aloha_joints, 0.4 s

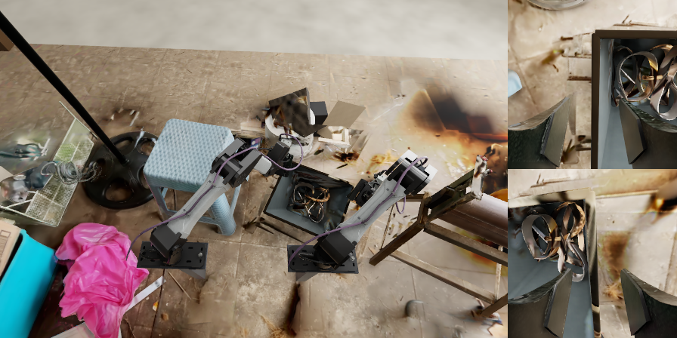R joints -48 157 64 26 -26 -10, 303 -460 -250, 57 2 -82, -43 -84 -32, 57. L joints -40 168 104 14 -5 -17, 441 -133 -234, 54 -35 -76, -40 -91 13, 58. Camera -148 -31 844, 48 2 -88, 3 -100 -1
[-0.693, 2.940, 1.818, 0.252, -0.082, -0.297, 0.67, -0.833, 2.733, 1.120, 0.460, -0.452, -0.170, 0.66]

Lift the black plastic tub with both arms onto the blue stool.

[-0.702, 2.990, 1.864, 0.263, -0.085, -0.307, 0.67, -0.855, 2.755, 1.163, 0.393, -0.529, -0.229, 0.67]
